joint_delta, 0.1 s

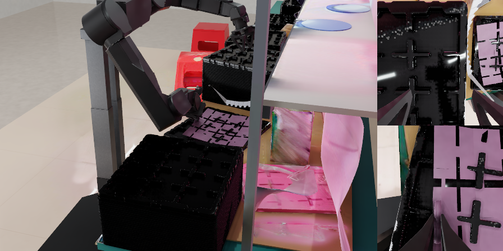R joints -34 2 96 -84 -35 -9 47, 335 193 41, 9 54 -83, 99 -15 1, 8. L joints 32 -83 -42 90 84 -14 -62, 496 504 292, 31 -12 -94, -30 -95 2, 79. Torso joints 22. Base. Camera 786 -1639 899, -23 87 -43, 97 26 0

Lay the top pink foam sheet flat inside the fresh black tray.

R509494506506506496498492 L500500500500500500500501 B500500500
